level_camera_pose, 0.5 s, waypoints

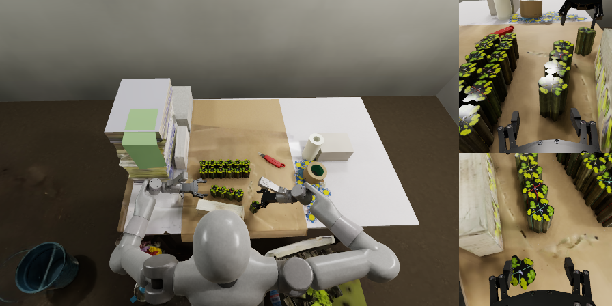R 146 1140 479, -67 70 23, 33 0 94, 71. L -129 1175 552, 94 31 13, 14 -1 -99, 71. Camera 1229, 0 83 55, 100 0 0
R537785370433570523533500594071 L468794388594531513514499401071

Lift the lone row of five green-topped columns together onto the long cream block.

R538784364436570531544500590071
